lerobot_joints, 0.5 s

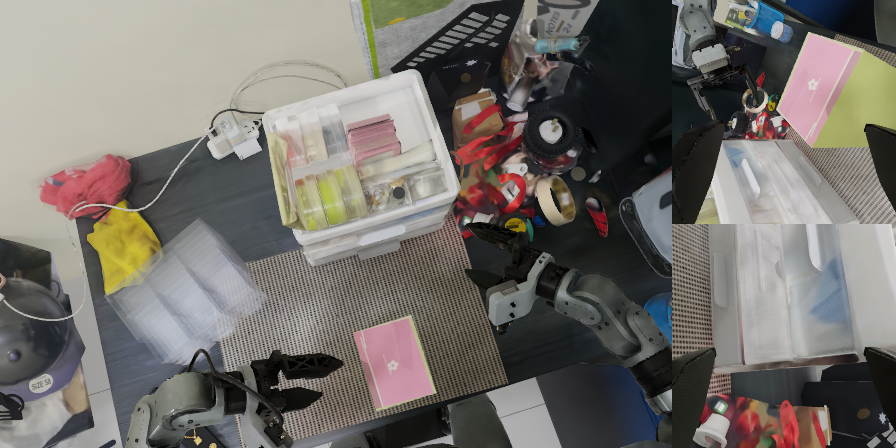R joints -8 -65 5 -11 -2 -20 30, 293 -160 189, 63 64 -45, 63 -8 77, 80. L joints -38 88 -31 -9 -30 -62 -59, 176 87 261, -13 -87 -47, -36 48 -80, 81. Camera 196 25 1006, 22 -1 -97, -26 -96 -5
{"right_j1.pos": -8.0, "right_j2.pos": -65.0, "right_j3.pos": 4.9, "right_j4.pos": -11.3, "right_j5.pos": -2.0, "right_j6.pos": -19.8, "right_j7.pos": 29.8, "right_grip.pos": 98, "left_j1.pos": -38.5, "left_j2.pos": 88.1, "left_j3.pos": -31.3, "left_j4.pos": -9.3, "left_j5.pos": -30.3, "left_j6.pos": -61.7, "left_j7.pos": -59.1, "left_grip.pos": 99}

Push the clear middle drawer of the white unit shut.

{"right_j1.pos": -5.7, "right_j2.pos": -66.9, "right_j3.pos": 2.2, "right_j4.pos": -12.5, "right_j5.pos": 0.1, "right_j6.pos": -20.4, "right_j7.pos": 30.3, "right_grip.pos": 100, "left_j1.pos": -37.7, "left_j2.pos": 90.0, "left_j3.pos": -31.3, "left_j4.pos": -7.3, "left_j5.pos": -33.2, "left_j6.pos": -64.3, "left_j7.pos": -60.7, "left_grip.pos": 100}
